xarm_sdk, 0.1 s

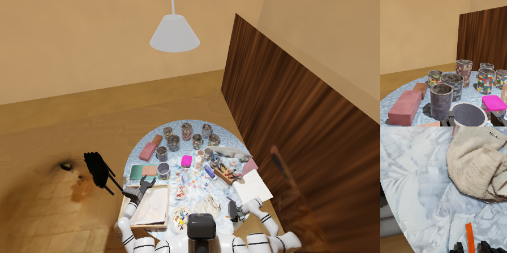R 213 -271 29, 2 20 -98, 99 -14 -1, 33. L 426 313 245, 92 -29 -28, -30 -95 2, 62. Camera -46 60 1306, 67 -3 -74, -3 -100 1
right.set_servo_cartesian([212.5, -270.6, 29.1, -179.5, -11.8, 81.9])
right.set_gripper_position(457)
left.set_servo_cartesian([425.5, 313.3, 245.1, 175.4, -73.8, -12.8])
left.set_gripper_position(850)

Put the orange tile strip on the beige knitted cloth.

right.set_servo_cartesian([214.8, -266.0, 18.8, -179.7, -11.8, 82.1])
right.set_gripper_position(463)
